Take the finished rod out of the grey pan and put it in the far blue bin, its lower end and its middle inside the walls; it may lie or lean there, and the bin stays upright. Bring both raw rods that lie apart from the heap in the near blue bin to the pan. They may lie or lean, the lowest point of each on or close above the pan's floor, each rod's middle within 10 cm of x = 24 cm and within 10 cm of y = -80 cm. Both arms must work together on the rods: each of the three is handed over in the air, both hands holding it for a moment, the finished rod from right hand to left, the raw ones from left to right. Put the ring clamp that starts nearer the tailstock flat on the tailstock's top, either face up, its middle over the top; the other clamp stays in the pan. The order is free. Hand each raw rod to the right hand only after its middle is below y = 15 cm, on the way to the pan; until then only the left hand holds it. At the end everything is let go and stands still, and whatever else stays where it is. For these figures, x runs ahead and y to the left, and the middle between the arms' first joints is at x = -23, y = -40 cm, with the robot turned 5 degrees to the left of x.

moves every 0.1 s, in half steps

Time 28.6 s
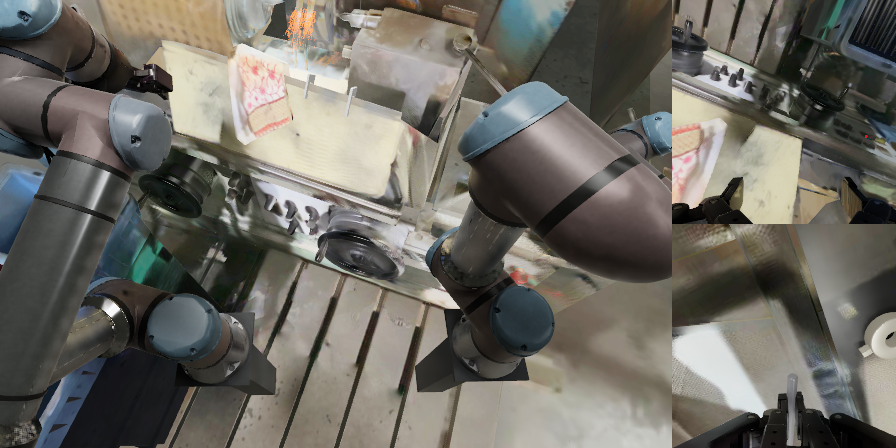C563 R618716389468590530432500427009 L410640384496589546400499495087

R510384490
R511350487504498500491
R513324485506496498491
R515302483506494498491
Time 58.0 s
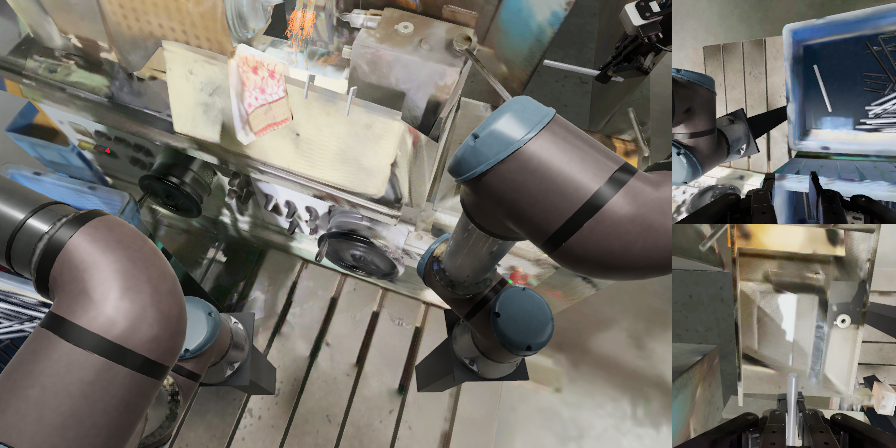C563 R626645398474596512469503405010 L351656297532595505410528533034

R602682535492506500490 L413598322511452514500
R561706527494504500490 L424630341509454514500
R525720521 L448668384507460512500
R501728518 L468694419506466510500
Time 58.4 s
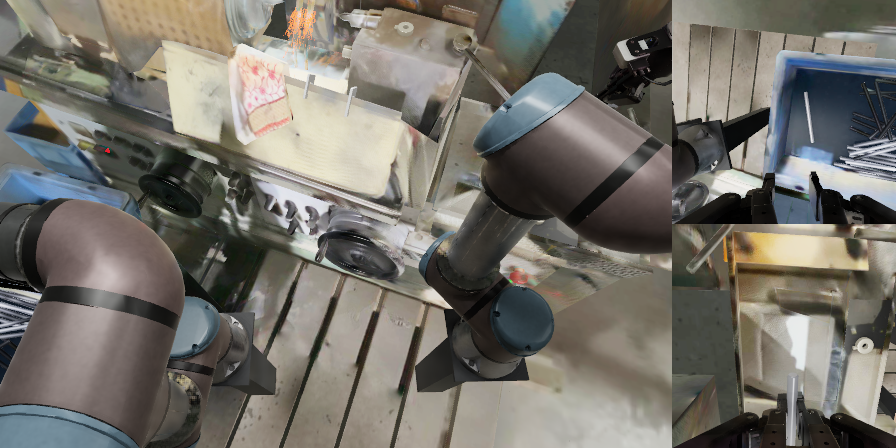C563 R636668402474596510467500406010 L341670278524596514404522516034

R485730515 L490712456504472508500
R475730513 L503724482504476506500
R473716511 L512728499504480506500
R472702509 L516730507504484504500
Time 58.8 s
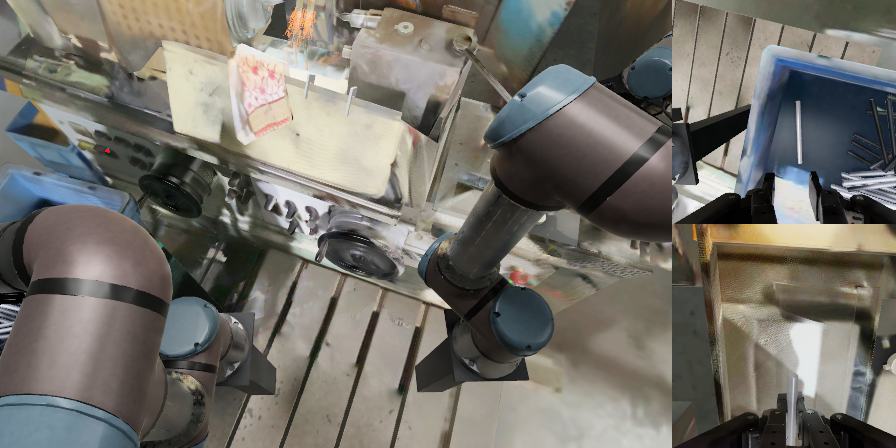C563 R634695404474596509467500406010 L340696274520596519402519506034

R478668509 L518728509502488504500
R482638507 L518728509502492502500
R488602505 L518708509
R492574502 L516690507
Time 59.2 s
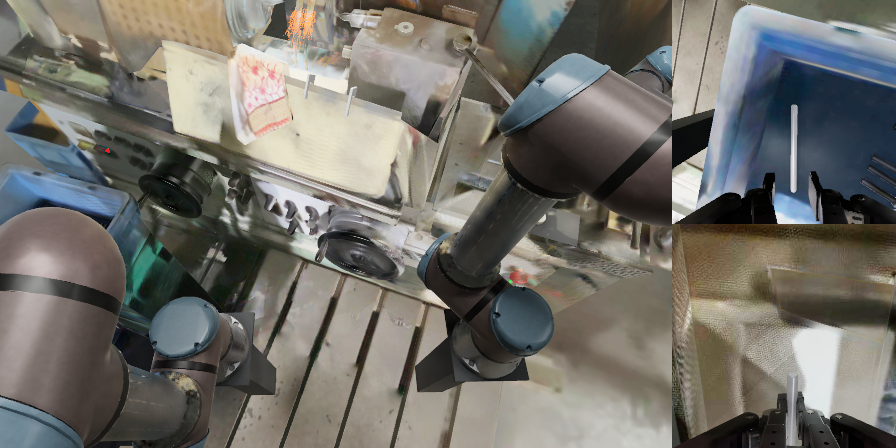C563 R632713405474596509467500406010 L342722275518596520402518502034

R496546502 L514652507
R498526502 L512620505
R498514502 L510580504
R498506502 L506548502
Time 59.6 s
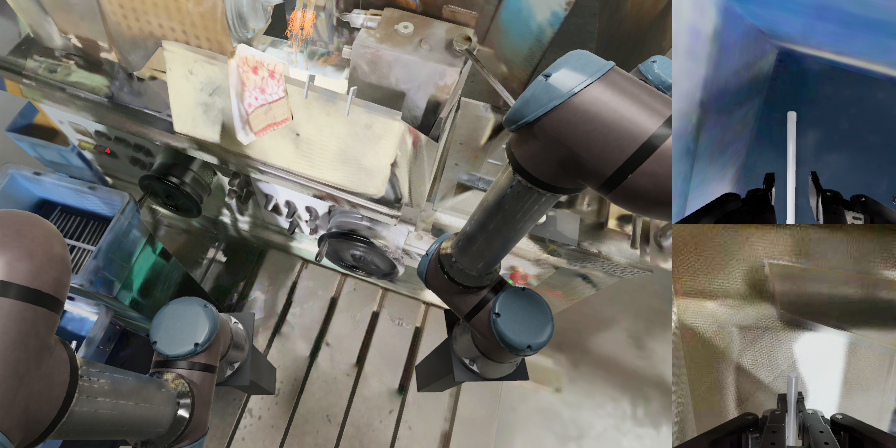C563 R631718405474596509467500406010 L343738276517596521402517502034

L504526502
L504514500
L502508500
L502504500
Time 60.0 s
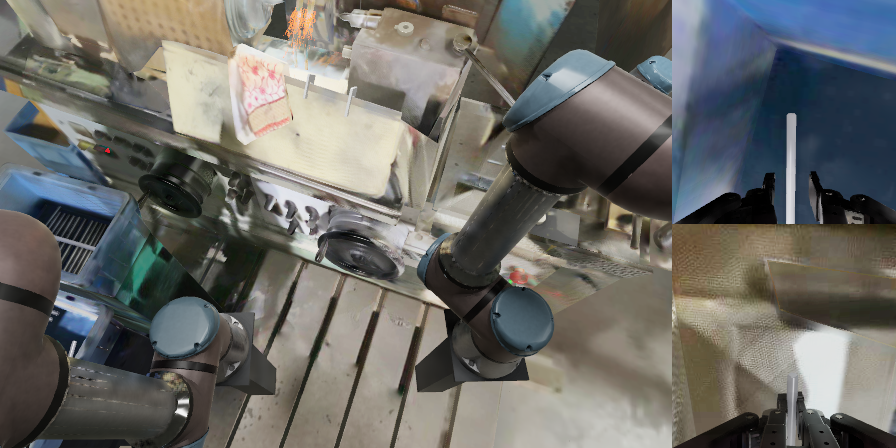C563 R631718405474596509467500406010 L343740276517596521402517502034

hold
hold
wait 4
R502500500500500500516 L502512500
R502498500500500500516 L500522500
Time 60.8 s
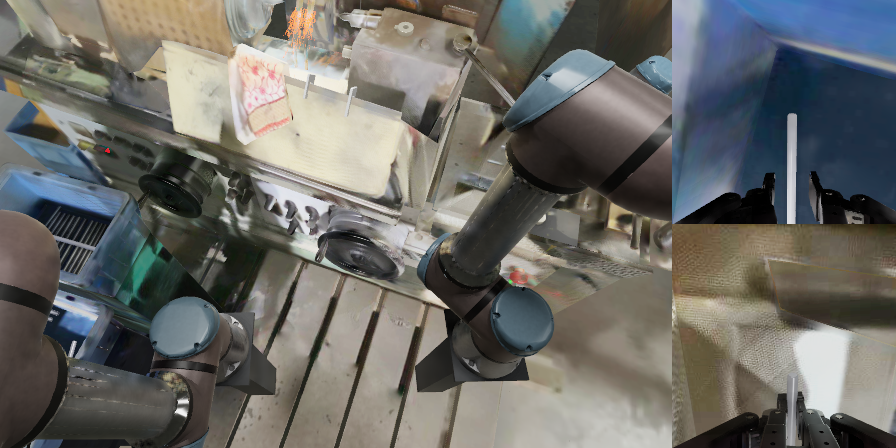C563 R631718405474596509467500406010 L343741276518596521402518502034

R502498500500500500516 L500530500
R502498500500500500516 L500534500
R502498500500500500514 L500526500
L500518500
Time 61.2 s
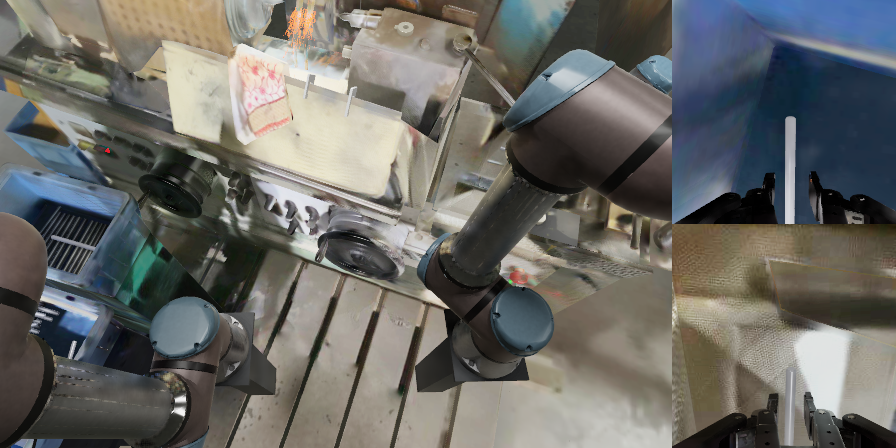C563 R631718405474596509467500406026 L343744276518596521402518502034

L500510500500498500466
L500506500500498500466
L500504500500498500466
hold
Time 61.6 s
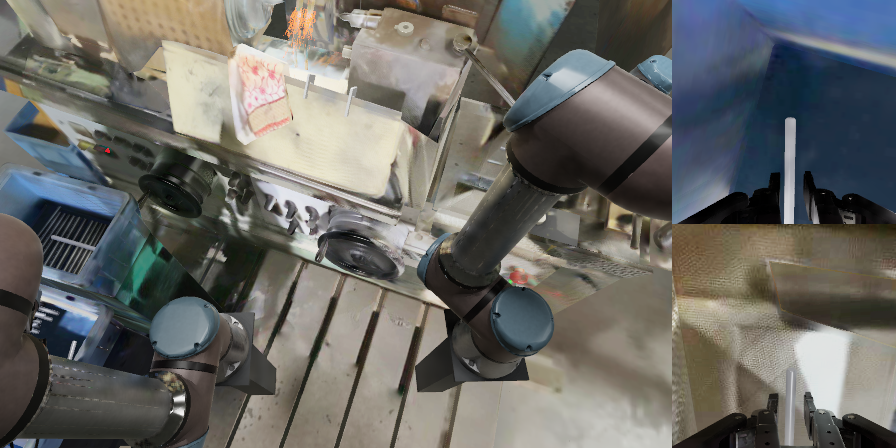C563 R631718405474596509467500406026 L344745276518596521402518501017

L498500500500500500476
L498500500500500500490
L498500500500500500491
L498500500500500500491
R500476496 L498476500
R502452494 L496450498
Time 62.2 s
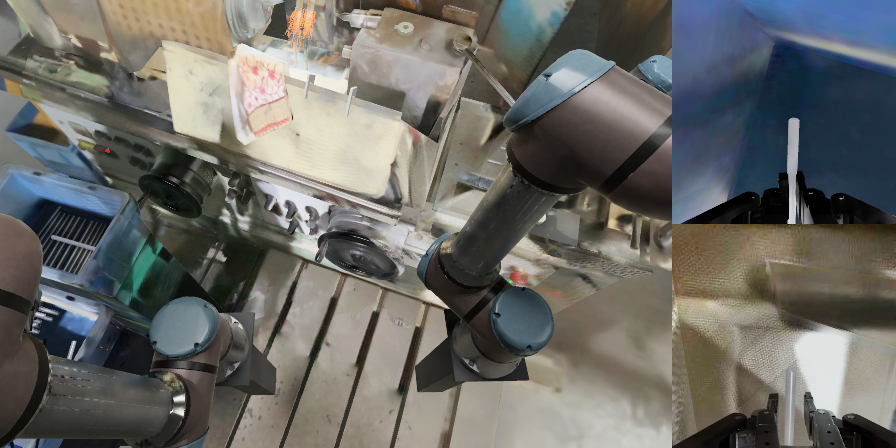C563 R631717405474596509467500406026 L344745276518596521402518501009

R504412492 L494412498
R508380490 L490380496500502500491
R511344487502498500500 L488348497498506500491
R513318485504496500500 L488322495498508500491
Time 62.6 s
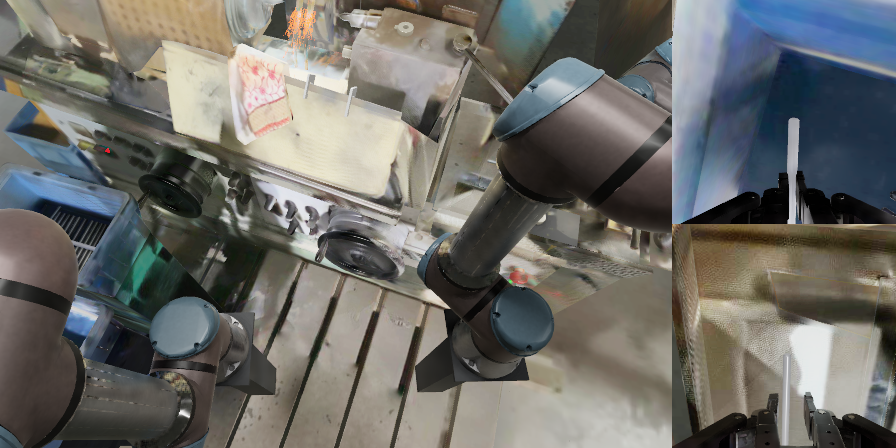C563 R632704404474596509467500406026 L343732276518596520402518502009

R517296483506496500500 L490298494496512498491
R517280481508494500500 L492282494496514498491
R515272479508494500500 L494272494496516496491
R513268479510494500500 L494268494496518496491
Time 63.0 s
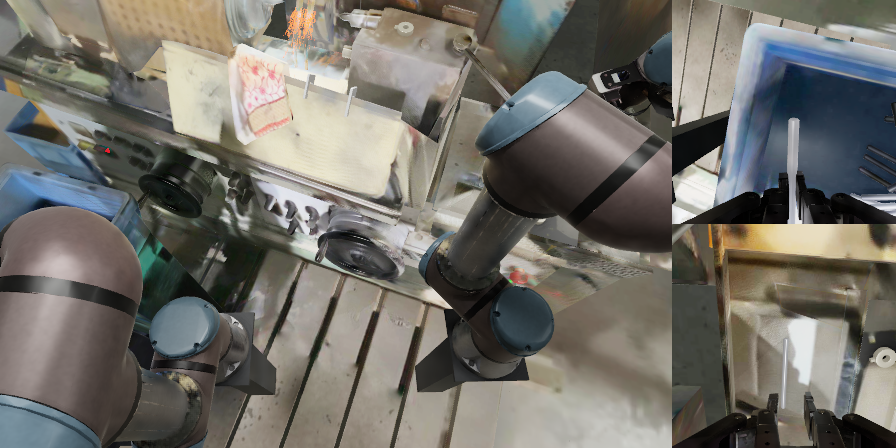C563 R635679402473596511469503405026 L341708275521596518402520507009

R493268476510494498500 L500266504496522494491
R473270473512492497500 L505266512496524494491
R428292467514490497500 L520272537494530492491
R390312461516490499500 L533280561492534492491
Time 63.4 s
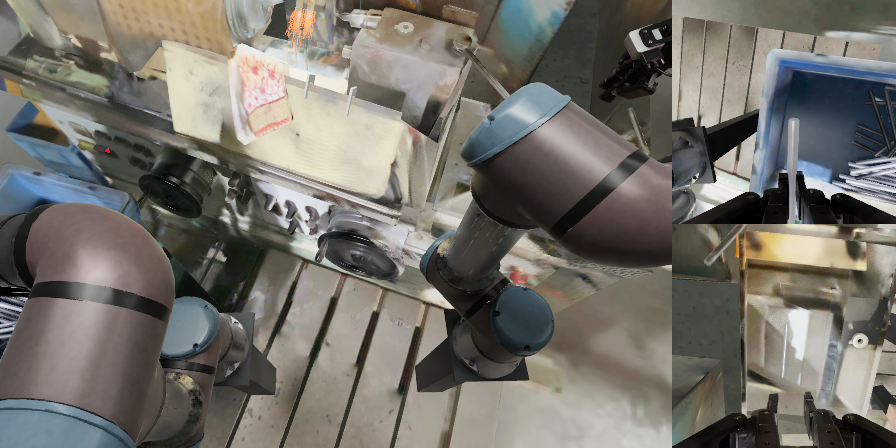C563 R632652399474595515472507404026 L341680277525596514404523516009

R346356459516488499500 L555306596492542490491
R314394457518488499500 L570330625489546488491
R292436458518488499505 L587368650489550488491
R278468459516488499505 L598398670487554487491
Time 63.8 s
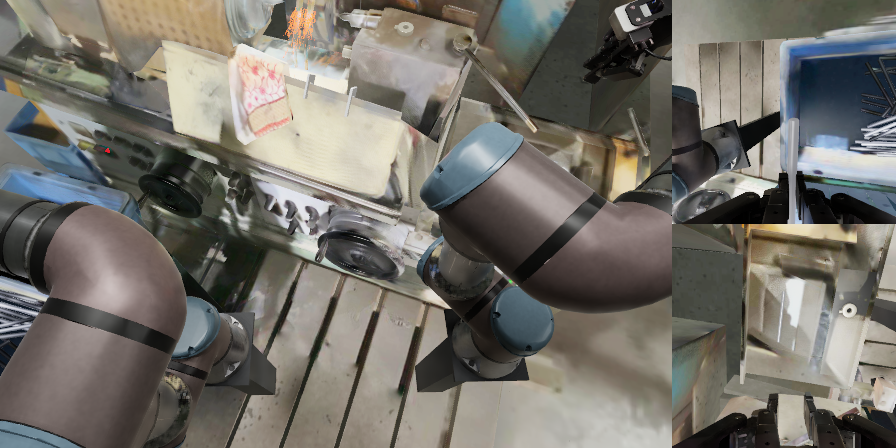C563 R612637394473594521477515404026 L349660291531595505410528532009

R272490459516488499506 L605428681487554487491
R270502459516488499506 L609450689487554487491
R268506459516488499505 L613464693487554487491
R268510459516488499500 L615472695487554487491
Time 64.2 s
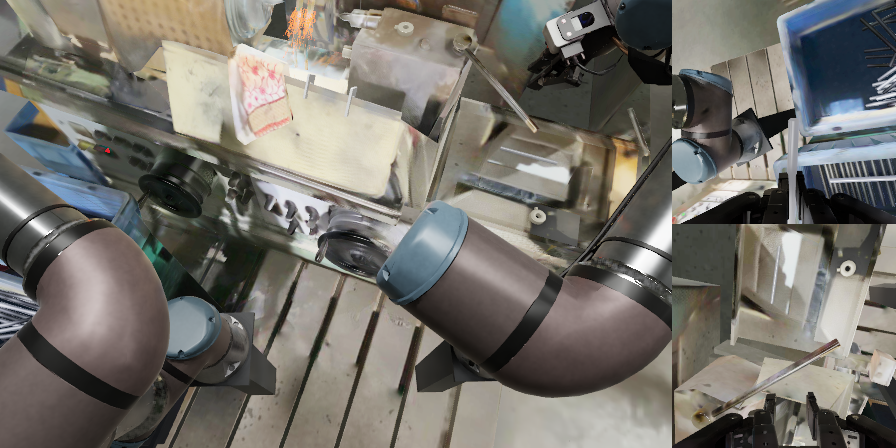C563 R584636390473593526481521404031 L361653314537593492421535550009

R268510457518488499500 L621476692487554487491
R268510457518488499500 L627478688487554487491
R268510455522484499500 L643480677487554487491
R268510455528480499500 L654480669487554487491
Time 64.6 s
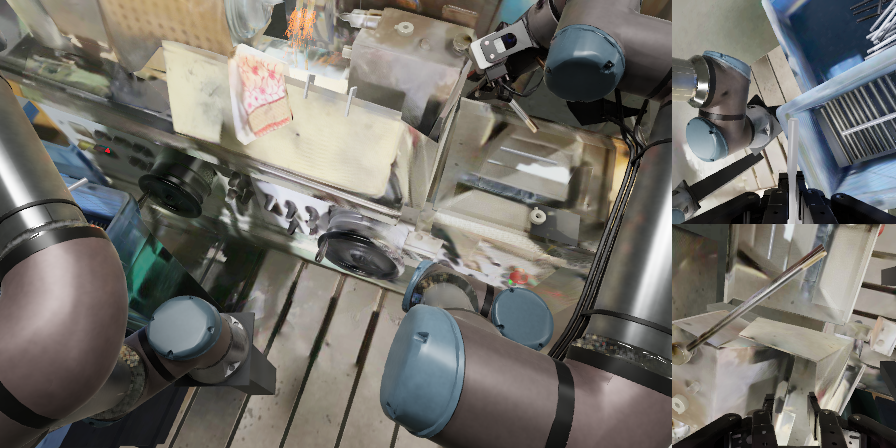C563 R556638385472591531487529405033 L376651337539590479436543564009

R269508451536474498500 L671480650489554486491
R269508449544468498500 L685480635489552486491
R269506447548466498500 L698480613489552486491
R269506445552464498500 L707480596489550486491
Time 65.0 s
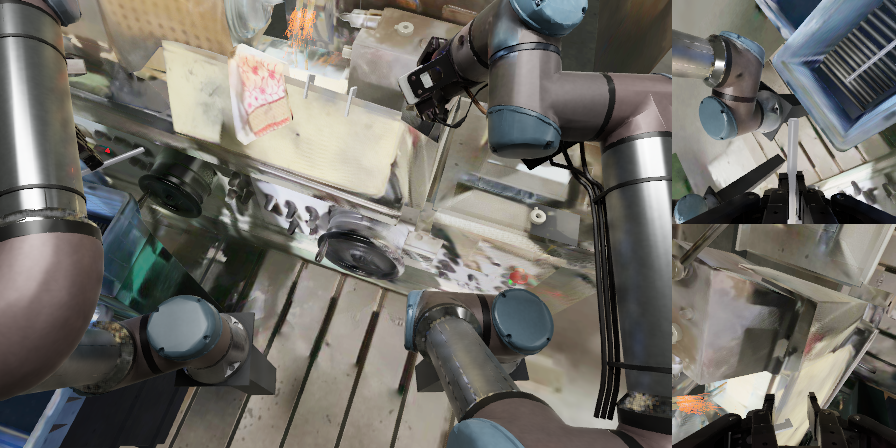C563 R529639380469585542499544410033 L397649354538586466454549574009

R269506445548466498500 L716480580489546486491
R269506445544468498500 L719480568489544488491
R287508450534476500500 L723482557491540488491
R306508455526482501500 L725484553492538490491
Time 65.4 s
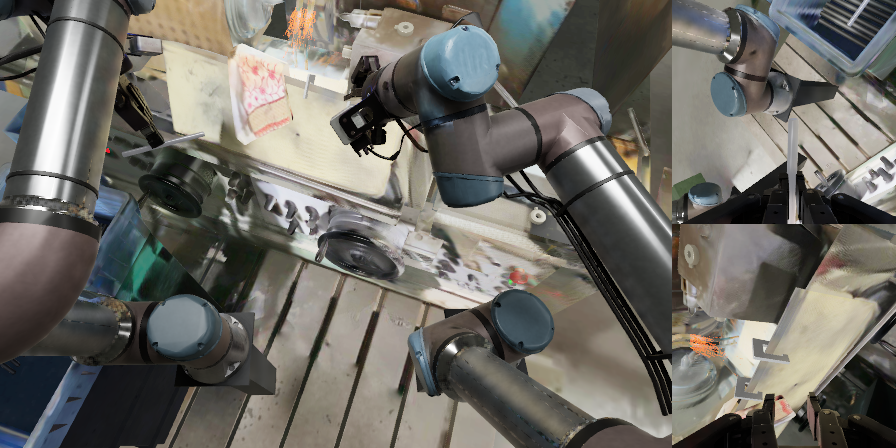C563 R502639374464577553511560421033 L423647363535583456472554579009

R344508463516488501500 L725486549494532492491
R376508470510492502500 L725488547494526494491
R417502480506496500500 L706490540496518496491
R449502488 L688492535498512496491
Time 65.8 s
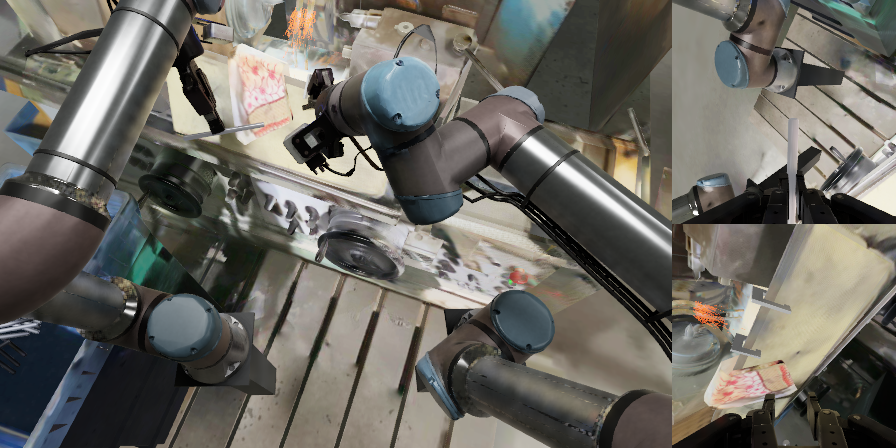C563 R486640371462574555514564424033 L449645369531580450482557580009

R472500493 L651494527498508498491
R486500497 L621496520
R492500498 L581496514
R496500500 L548496508
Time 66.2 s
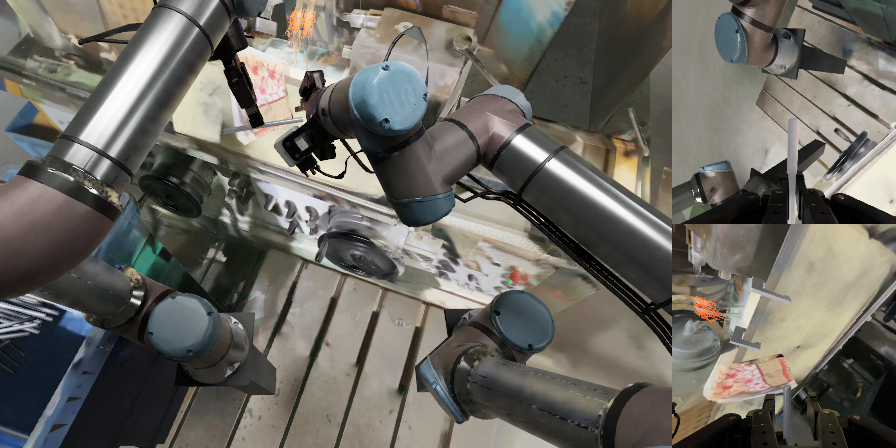C563 R484640370462574556514564425033 L465645372530580448485558580009

L526496505
L514498503
L506498502
L504498502
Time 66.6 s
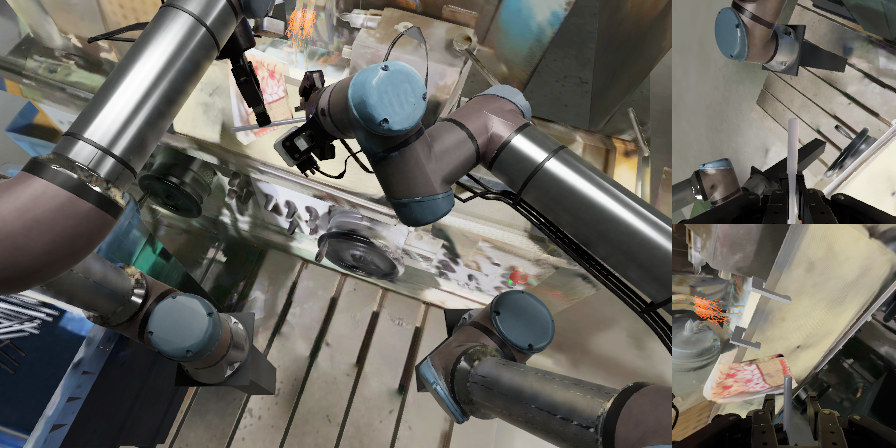C563 R484640370462574556514564425033 L467645372530580448485558580009

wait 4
R491516512
R481534525
R476546533
R474554537
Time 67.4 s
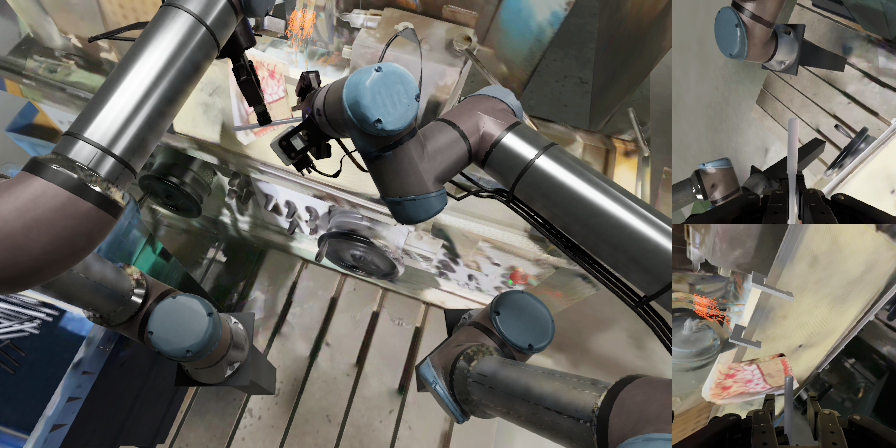C563 R481643373462573556514565425033 L467645372530580448485558580009

R481544529
R487532521
R495520512500500500467
R498512506500500500467
